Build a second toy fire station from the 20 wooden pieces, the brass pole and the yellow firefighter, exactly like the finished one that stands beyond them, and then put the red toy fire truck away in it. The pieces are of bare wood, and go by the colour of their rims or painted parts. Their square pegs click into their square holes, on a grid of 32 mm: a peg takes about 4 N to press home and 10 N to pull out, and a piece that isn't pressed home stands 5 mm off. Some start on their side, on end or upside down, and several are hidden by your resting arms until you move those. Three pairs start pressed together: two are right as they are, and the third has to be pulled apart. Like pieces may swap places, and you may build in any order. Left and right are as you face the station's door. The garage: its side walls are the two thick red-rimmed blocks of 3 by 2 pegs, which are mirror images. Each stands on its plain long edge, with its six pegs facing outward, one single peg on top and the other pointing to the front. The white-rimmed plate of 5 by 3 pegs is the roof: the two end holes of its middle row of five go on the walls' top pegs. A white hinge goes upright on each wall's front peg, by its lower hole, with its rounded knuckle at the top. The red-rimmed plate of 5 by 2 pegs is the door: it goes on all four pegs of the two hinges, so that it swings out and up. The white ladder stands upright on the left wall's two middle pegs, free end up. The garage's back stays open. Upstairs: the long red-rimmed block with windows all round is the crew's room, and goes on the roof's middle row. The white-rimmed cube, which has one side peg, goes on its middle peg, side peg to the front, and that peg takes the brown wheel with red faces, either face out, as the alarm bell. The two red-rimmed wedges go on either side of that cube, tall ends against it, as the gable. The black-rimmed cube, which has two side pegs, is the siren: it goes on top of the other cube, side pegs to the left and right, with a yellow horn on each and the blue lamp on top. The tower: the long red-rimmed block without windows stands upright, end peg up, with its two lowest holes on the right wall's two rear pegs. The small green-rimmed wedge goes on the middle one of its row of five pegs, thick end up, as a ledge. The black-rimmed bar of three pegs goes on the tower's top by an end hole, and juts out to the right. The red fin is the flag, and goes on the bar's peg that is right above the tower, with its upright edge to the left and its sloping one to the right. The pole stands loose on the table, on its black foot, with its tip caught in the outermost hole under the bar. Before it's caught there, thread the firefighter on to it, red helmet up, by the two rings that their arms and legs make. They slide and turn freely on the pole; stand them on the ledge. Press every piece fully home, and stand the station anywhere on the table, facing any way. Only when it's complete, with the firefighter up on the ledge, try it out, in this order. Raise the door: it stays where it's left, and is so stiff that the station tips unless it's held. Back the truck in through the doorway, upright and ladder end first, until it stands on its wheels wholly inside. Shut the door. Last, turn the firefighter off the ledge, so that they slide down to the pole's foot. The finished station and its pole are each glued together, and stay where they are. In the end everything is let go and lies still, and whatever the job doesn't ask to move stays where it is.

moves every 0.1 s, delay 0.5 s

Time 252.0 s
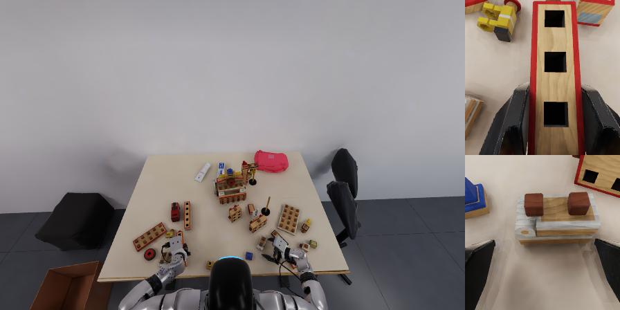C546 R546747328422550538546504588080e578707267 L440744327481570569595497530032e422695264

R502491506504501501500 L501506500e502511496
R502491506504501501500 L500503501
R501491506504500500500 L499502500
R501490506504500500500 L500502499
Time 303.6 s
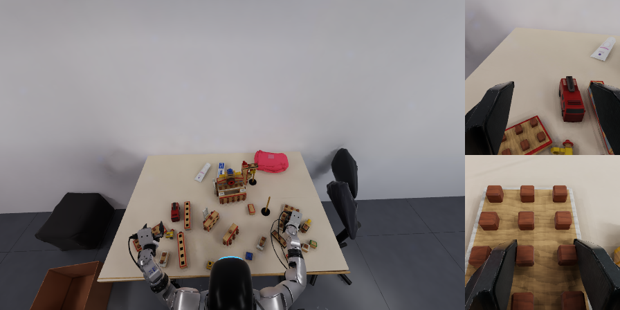C546 R590745367535551579591501459045e568712288 L413705339480516597598499521063e442725275

R500479500
R501485501
R501491501
R501495501
R501495501
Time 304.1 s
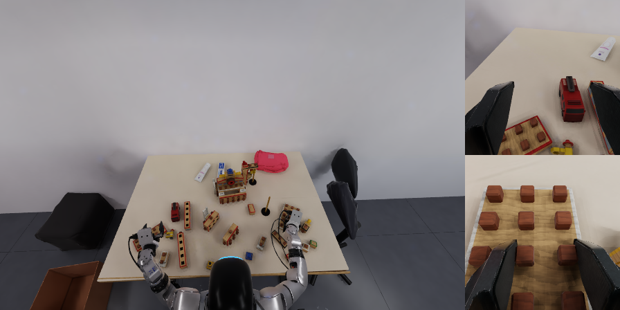C546 R589742367535551579591499460045e569711288 L413705339480516597598499521063e442725275

R501495501
R502495501
R501496501
R502496501
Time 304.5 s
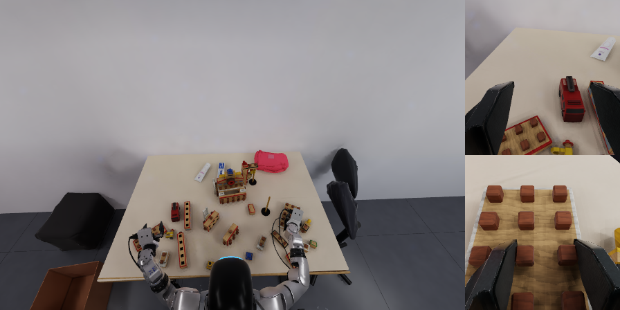C546 R589739367535551578591499460045e570710288 L413705339480516597598499521063e442725275

R502496501
R502496501
R502495501
R502495501
R501496501
R501496501
R501496501
R501496501
R504482493501495500490
R507468484501490500490
R494463479501483500490
R476466480500478502490
R462473484500477503490
R460475488501480502490
R464483492501484502490
R465486492501486501490
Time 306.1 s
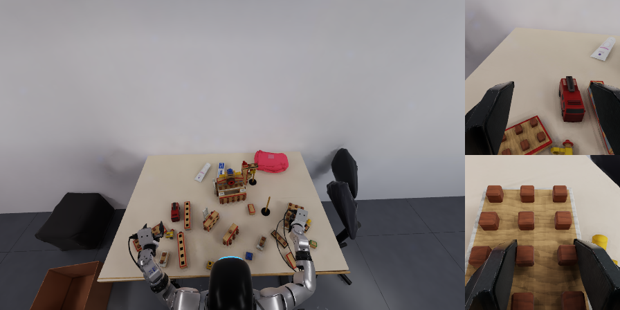C546 R593732362531551580594498465045e574706283 L413705339480516597598499521063e442725275

R464488492501486501490
R462489492501485501490
R462490493500486501490
R460491494500486501490
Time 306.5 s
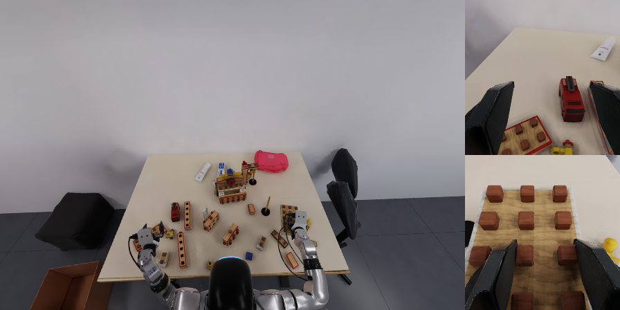C546 R582723357510551585599499489045e579700275 L413705339480516597598499521063e442725275

R459492494500486501490
R474497495499491500490
R474498495499491500490
R470497496499490500490
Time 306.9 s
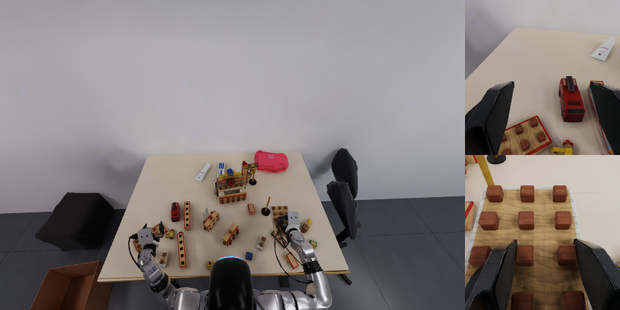C546 R571720354496551586600499505045e580698273 L413705339480516597598499521063e442725275

R461496495499487501490
R473501496498492501490
R473503495497492501490
R468501496498490500490
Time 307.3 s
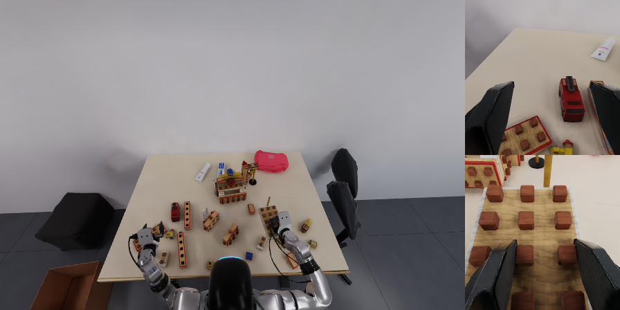C546 R556716352480550584597500523045e580697275 L413705339480516597598499521063e442725275

R460498496498487501490
R473504496497491500490
R474504497497492500490
R469504498498490500490
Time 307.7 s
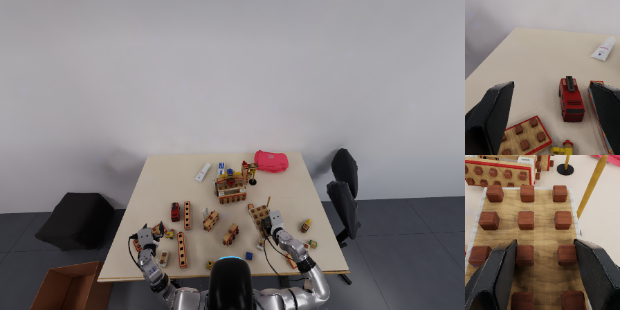C546 R545714351470550581594499535045e579697278 L413705339480516597598499521063e442725275

R458501498498487501490
R474505497497492500490
R475505500497493500490
R470506501498491500490e483509520
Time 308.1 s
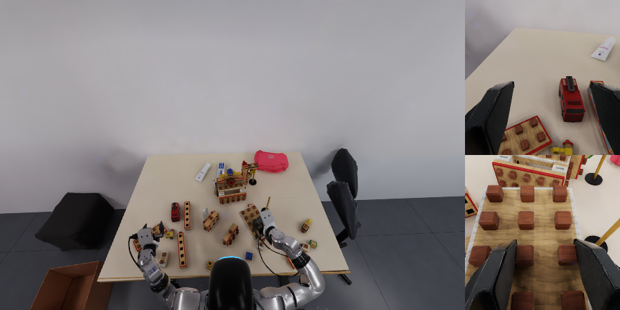C546 R533712350460550577588498548045e577697284 L413705339480516597598499521063e442725275

R459503502498488501490e478509525
R476505503499493499490
R477508505499493498490
R471510506499491499490
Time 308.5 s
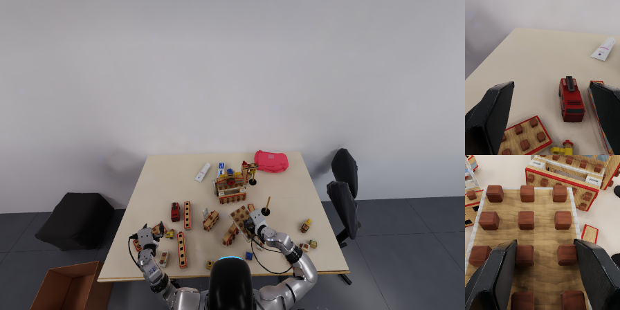C546 R522711349450550571581498559045e573699291 L413705339480516597598499521063e442725275

R460509507499488500490
R476508506499494499490
R479511509500495500490
R479514509500494500490
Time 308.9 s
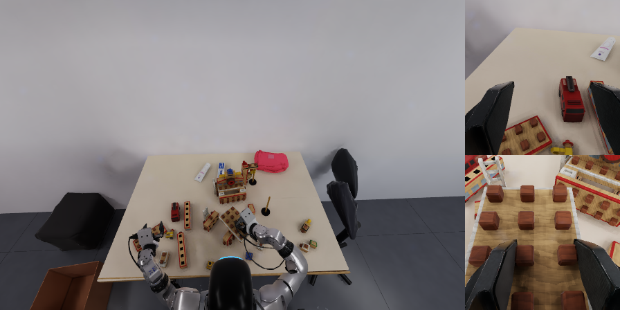C546 R510711349441550563573500568045e568700297 L413705339480516597598499521063e442725275

R476514510500493501490
R481512510500494500490
R486507507501496500490
R491507506
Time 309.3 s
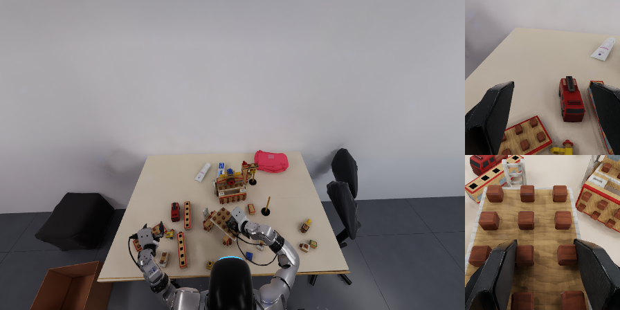C546 R499715350435552555564499577045e561701303 L413705339480516597598499521063e442725275

R493508504501498501490
R493508504
R494508503
R494507503
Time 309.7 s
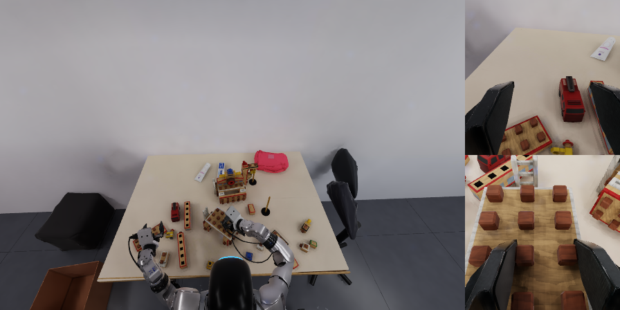C546 R493719353431552550558500581045e556702305 L413705339480516597598499521063e442725275

R494507503500499501490
R494507503
R495505502
R496502501
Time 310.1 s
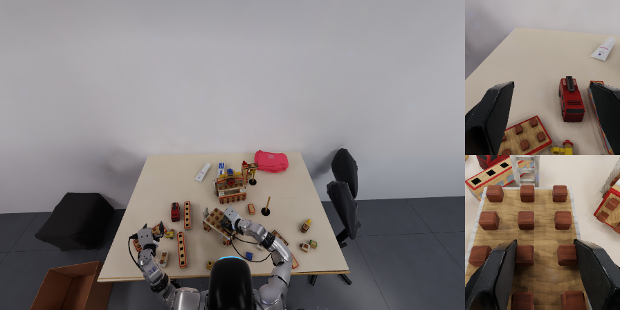C546 R491722354430552549557499582045e555703305 L413705339480516597598499521063e442725275

R497500500
R497499500
R497499500
R497499500
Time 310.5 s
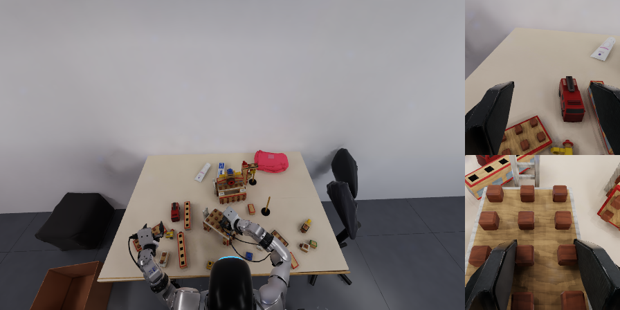C546 R490725355430552548556499583045e554704305 L413705339480516597598499521063e442725275

R497499500
R497499500
R498499500
hold
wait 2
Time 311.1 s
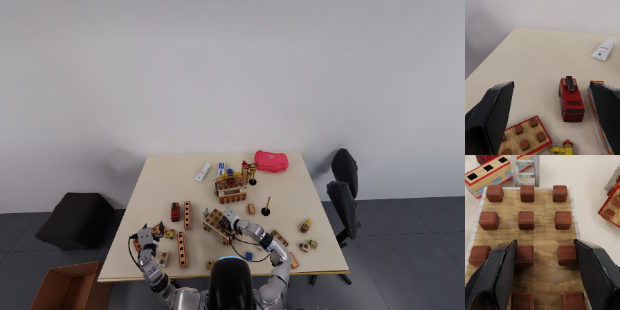C546 R490725355430552548556500583045e554704305 L413705339480516597598499521063e442725275

hold
hold
R498499501
R497498501500499501490
R498499501
R499500501
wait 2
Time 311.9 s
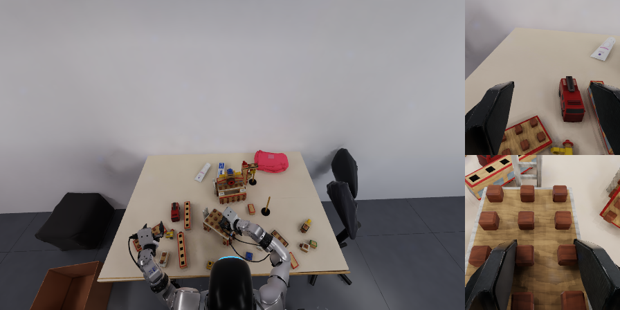C546 R489725354429552548556500583045e553705305 L413705339480516597598499521063e442725275

hold
hold
hold
hold
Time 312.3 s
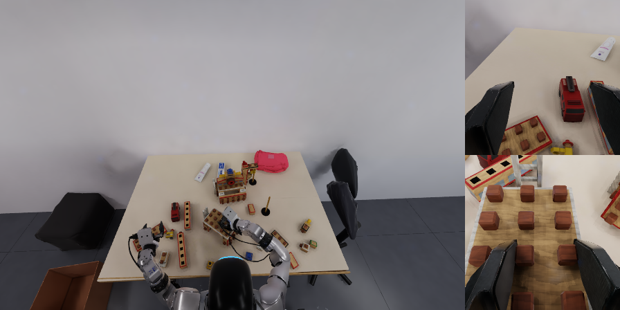C546 R489725355428551548556500583045e553705306 L413705339480516597598499521063e442725275

hold
hold
R499501500
R499502501
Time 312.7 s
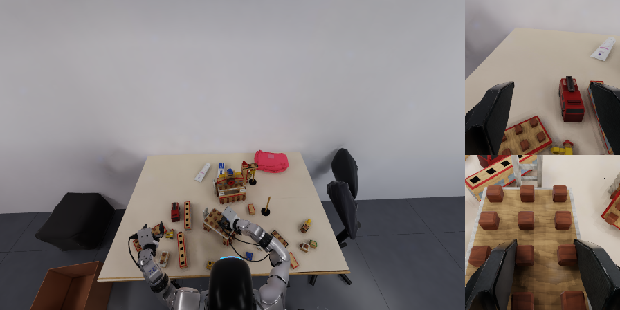C546 R489726355428551547555500583045e553705306 L413705339480516597598499521063e442725275

R500504500
R501506500
R501506499
R502507500
R502506499
R502507499
R503507499498501498490
R503507499498501498490
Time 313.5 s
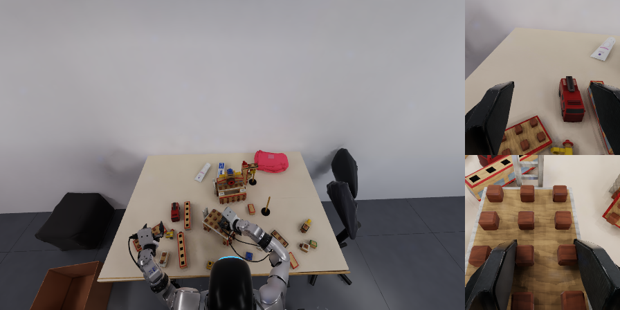C546 R488726355428551548555500583045e553705305 L413705339480516597598499521063e442725275

R503507499498501498490
R502507499
R502507498
R502506498
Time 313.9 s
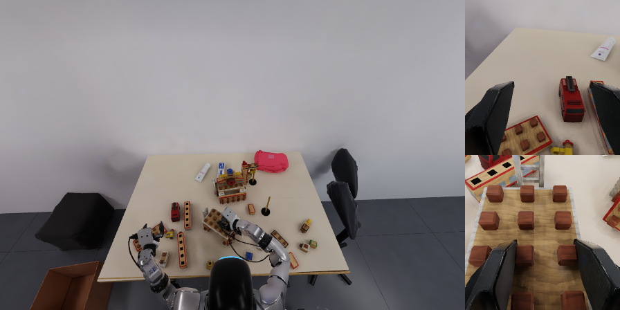C546 R488726355427549547555500584045e553705305 L413705339480516597598499521063e442725275

R502506498
R502506498
R502506498
R502506498
R502506498
R502506498
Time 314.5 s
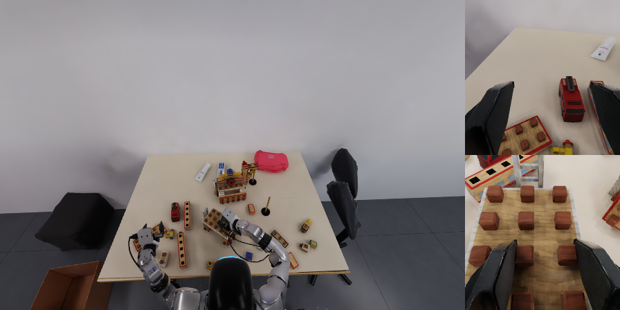C546 R488726355428550548555500584045e553706305 L413705339480516597598499521063e442725275

R502505498
R502505498
R502505499
R502504499
R502504499
R502504499
R502504499
R502504499
R502504499
R502504499
R502504499
R502504499
R502504499
R504505498
R505506497498501499490
R505506498
R504506499
R502506500
R501505501
R500505499
R499505498
R500502498
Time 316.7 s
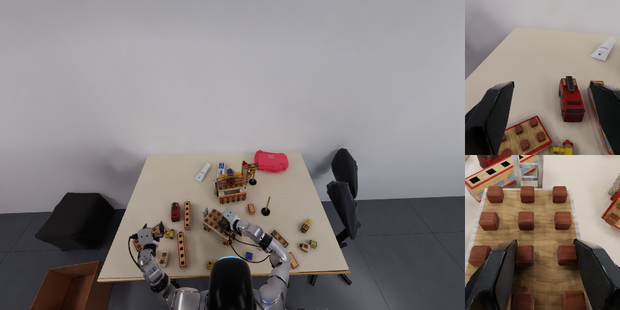C546 R488726355428549548555500583045e553706305 L413705339480516597598499521063e442725275

R501502496
R502502497
R503501498
R502501499
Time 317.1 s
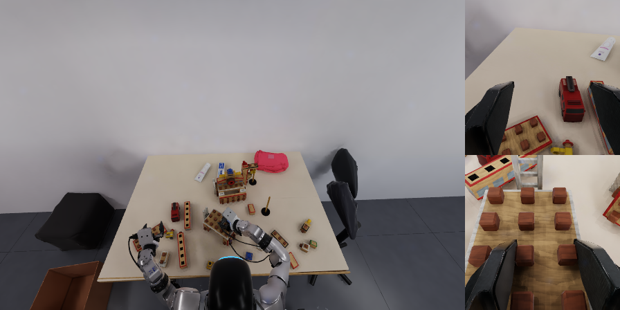C546 R488727355428550548556500583045e553706305 L413705339480516597598499521063e442725275

R501501500
R500501501
hold
hold
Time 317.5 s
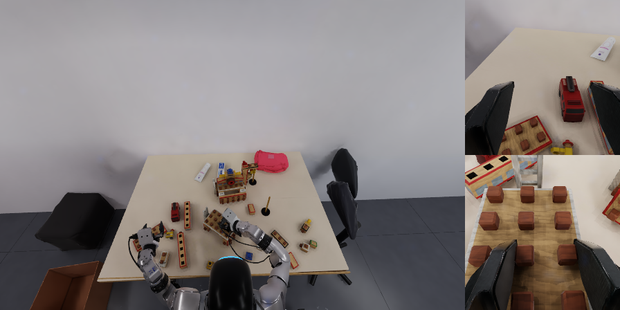C546 R489728355429551549556500583045e553706305 L413705339480516597598499521063e442725275

hold
hold
R502505499499500498490
R503510498498500498490
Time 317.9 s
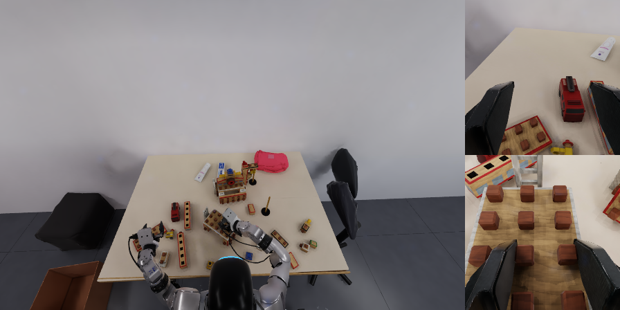C546 R489728355428551548556500583045e553706305 L413705339480516597598499521063e442725275

R504513497497500497490
R505517497496501496490
R506519496496501495490
R507522496496501495490
R508524495495501494490
R509526494494501494490
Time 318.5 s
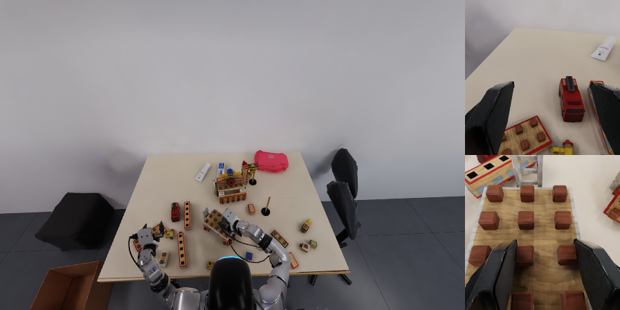C546 R489728355428551548556501583045e553706305 L413705339480516597598499521063e442725275

R509525495494501494490
R509524495495502494490
R505513497497501496490
R501502499500501499490
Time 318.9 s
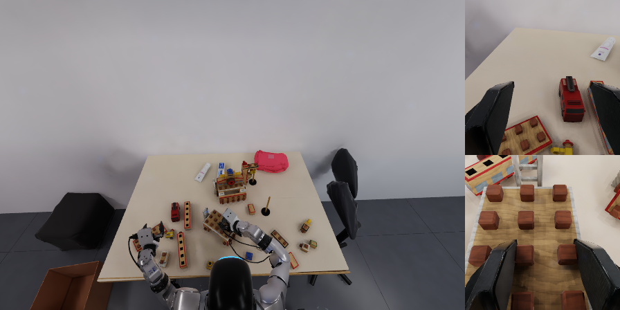C546 R489729355428551547556501583045e553706305 L413705339480516597598499521063e442725275

R500498500501501500490
R499493501502500502490
R499496500
R499497500
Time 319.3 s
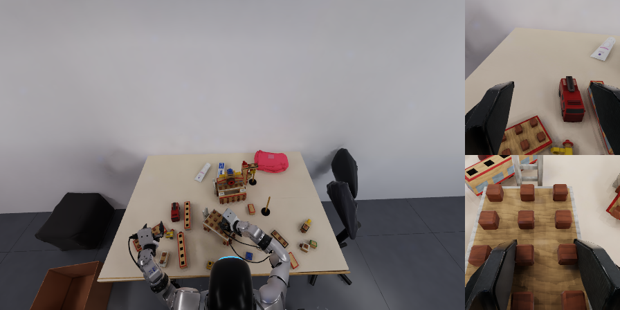C546 R489729355428551547555501583045e553706305 L413705339480516597598499521063e442725275

R500497500
R500497500
R500497500
R499497500
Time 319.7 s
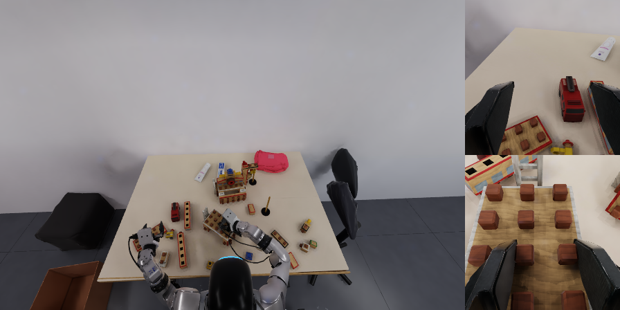C546 R489729355428551548556500583045e553707305 L413705339480516597598499521063e442726275

R499497500
R499497501
R499497501
R499498501
R499497501
R499498501
R499498500
R500498501501500500514 L507512505496499498500
R499498500501500500510 L513525511493499496500
R499497501501500501508 L513524511493499496500
R502495501 L516524510493499497496
R503494499 L520527510491499497500
R505493498 L526532511490500496500
R502492499 L517519507493500499500
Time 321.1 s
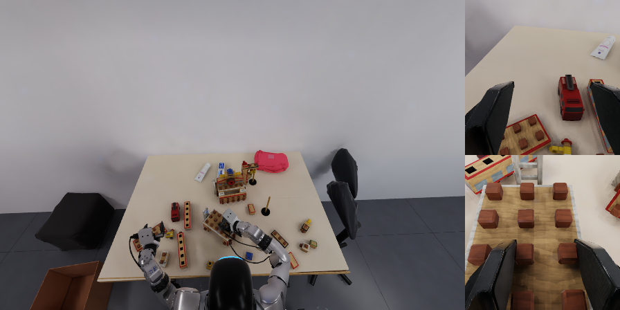C546 R489730354429551548556500583046e553707305 L414706339480517596598498521063e442726275

R503490498 L520519506493500499500
R504489497 L525520506493500500500
R505487496 L533524507492501499500
R502487498502500503500 L523516504494501500500
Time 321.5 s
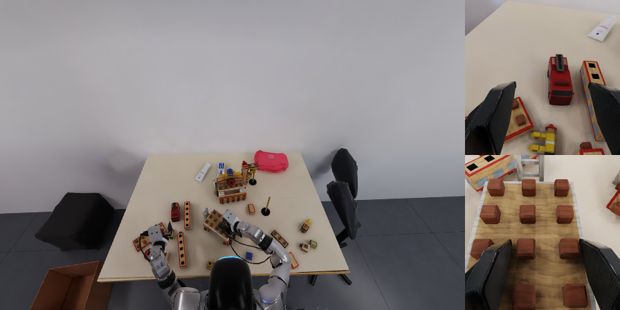C546 R490730354429552547555500583054e554707304 L421717343480529594597494522060e447728277

R501484497502500503500 L523514505495502501500
R502482497503500504500 L523514507495502502500
R503482497503499504500 L527515508495502501500
R501483497503499504500 L521512507496501501500
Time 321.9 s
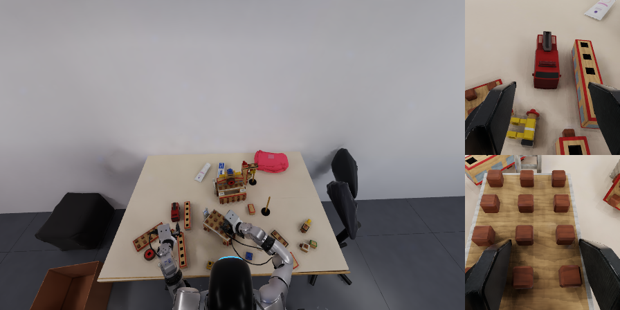C546 R493730352430554547556500583054e556706303 L428726345481539590597494523059e452730278

R499484499503499504500 L517509505497502501500
R497486500503500504500 L511507507
R497488502503500504500 L508505510
R496488502503500504500 L506505510
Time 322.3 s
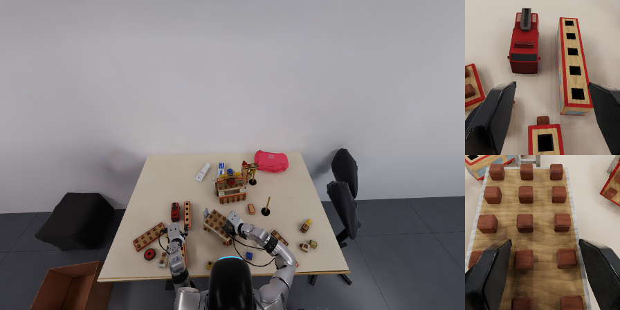C546 R495729350431555547556500583054e559706302 L436732347483545587598496521059e457732278

R496488503503500504500 L505504510
R496488503503499504500 L505504509
R496488503503499504500 L506503509500501500500
R496488503503500503500 L506503508
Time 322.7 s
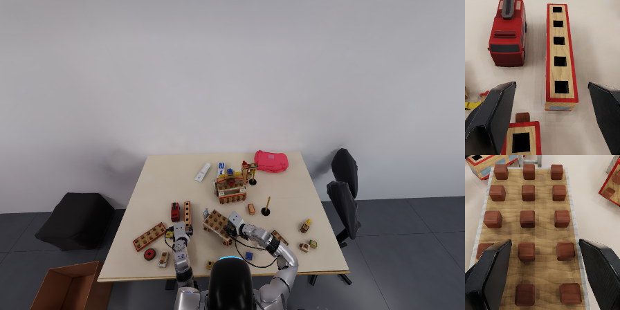C546 R496727349430554547556500583054e560705301 L441735349483549586598498520059e460732279

R496488504503500503500 L505502507
R496489504503500504500 L504500505
R495488503503500504500 L504498503
R495488504503500504500 L504497502
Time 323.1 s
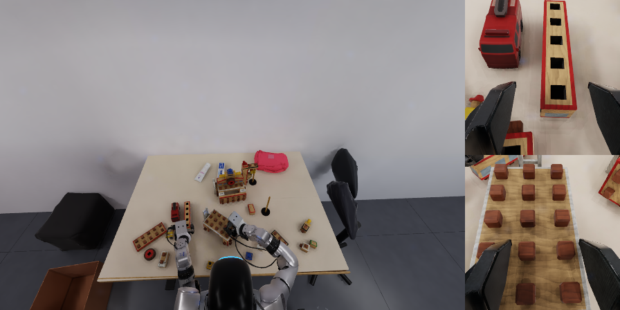C546 R496727349430554547556501583054e560705301 L442738352483549586598498520059e461732280

R495488503503500504500 L504497502
R495488503503499504500 L504498502
R495488503503499504500 L504497502
R495488503503500504500 L504497502
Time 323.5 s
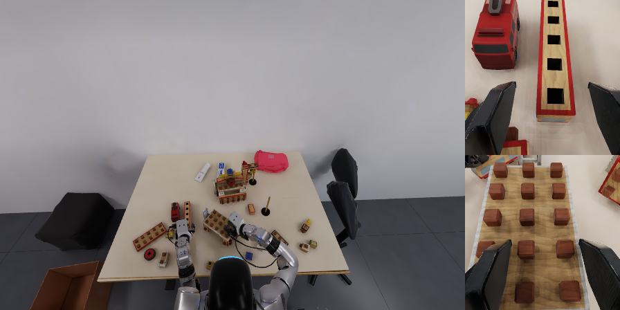C546 R497728349431555547556500583054e560705301 L442739353483550585598499520059e461732280

R496488504504500504500 L504497502
R495488503504500504500 L503497502
R495487503503500504500 L503498502
R495487504503500503500 L504498502
R495488503503499504500 L504497502
R495488503503499504500 L504498502
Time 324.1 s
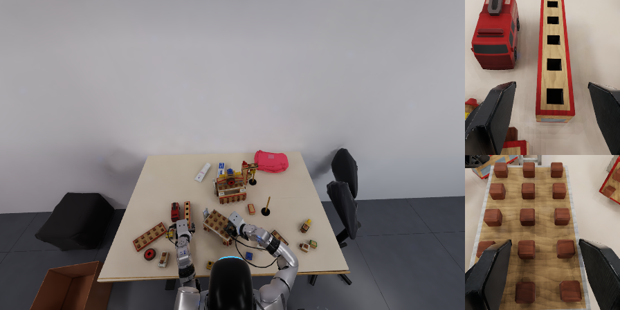C546 R497728349430555546556501583054e560705301 L442739353483550585598499520059e461732280

R495488504504500504500e499499501 L503498502
R496488504504500503500e499499501 L503498502
R496488504504500503500e499499501 L503497502
R496489503503500504500e499499501 L504497502
R495488504503500504500 L503497502
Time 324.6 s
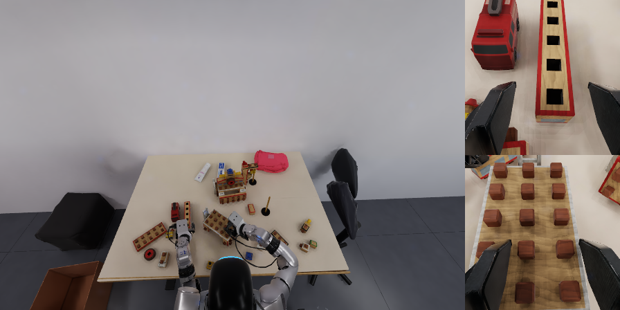C546 R497727349430555546556501583054e560705301 L442739353483549585598499520059e461732280

R495488504503500504500 L503498502
R496488504504500504500 L503497502
R495488503504499504500 L503497502
R495487503504499504500 L503497502
R496488504504500503500 L503497502
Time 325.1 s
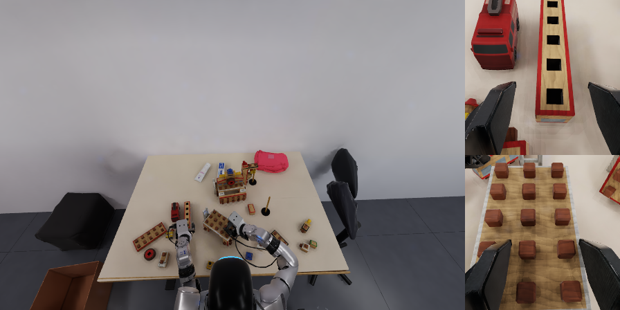C546 R497728349430555546556501583054e560705301 L442739353483550585598499520059e461732280

R496488504504500503500 L503497502
R496488504503500503500 L503498501
R495488503503499503500 L503499501
R496488504503500503500 L502499501
R495489504504500504500
